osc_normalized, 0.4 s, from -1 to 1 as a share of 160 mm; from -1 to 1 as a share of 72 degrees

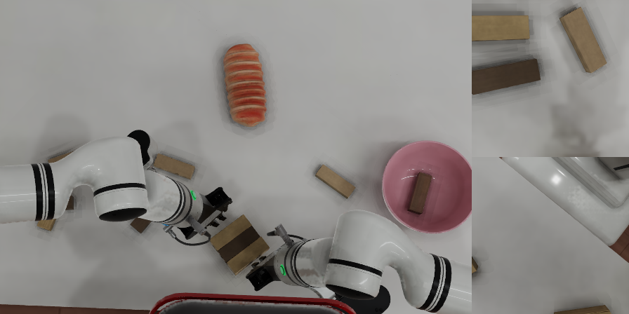R 190 -22 70, 6 28 -96, -65 74 18, 8. L 261 51 68, 4 -29 -96, 66 -71 25, 8. Camera 104 15 1061, 25 1 -97, 4 -100 0

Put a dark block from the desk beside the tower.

[0.363, -0.416, 0.042, -0.007, -0.080, 0.089, -0.19, 0.054, 0.696, 0.043, 0.151, 0.045, 0.362, -0.19]
